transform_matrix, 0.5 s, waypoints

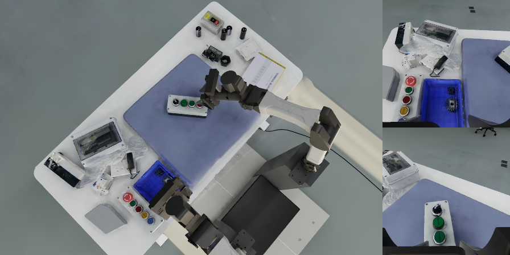R 512 -106 183, 75 44 -48, 50 -87 -2, 49. L 339 252 251, 78 0 -63, 2 -100 2, 73. Camera 268 211 1292, 16 -17 -97, -73 -68 0
right matrix: 0.427 0.498 0.755 0.512 0.226 -0.867 0.444 -0.106 0.876 -0.019 -0.483 0.183; gripper: 0.049
left matrix: 0.631 0.021 0.775 0.339 0.028 -1.000 0.003 0.252 0.775 0.020 -0.632 0.251; gripper: 0.073

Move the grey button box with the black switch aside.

right matrix: 0.344 0.606 0.717 0.560 0.262 -0.795 0.547 -0.060 0.902 0.000 -0.433 0.148
